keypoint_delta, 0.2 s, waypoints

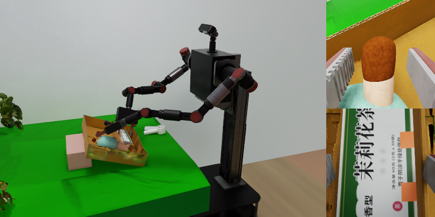R -245 796 1718, -11 80 -59, -88 -35 -31, 70. L -359 711 1523, -89 46 2, 14 24 96, 42. Camera 905, 0 34 94, 100 0 0

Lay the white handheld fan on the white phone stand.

R507477501504502504497499500 L516483500499499495501501504
